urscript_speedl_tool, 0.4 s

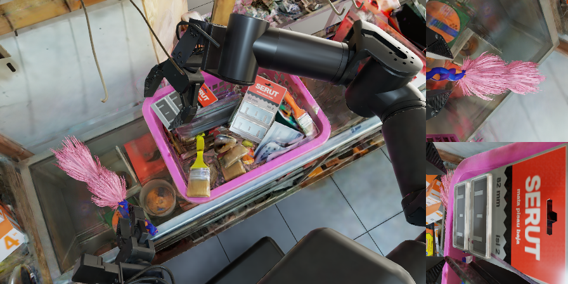R -138 687 340, -54 74 -40, 59 0 -81, 103. L -215 801 118, -32 56 76, 54 -55 63, 45. Camera 840, 0 93 37, 100 0 0

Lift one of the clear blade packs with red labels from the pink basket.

speedl(in_tool([0.002, -0.002, 0.008, 0.00, 0.00, 0.00]), a=5) # right
rq_move(0) # right
speedl(in_tool([0.000, -0.001, 0.012, 0.00, 0.00, 0.00]), a=5) # left
rq_move(144) # left
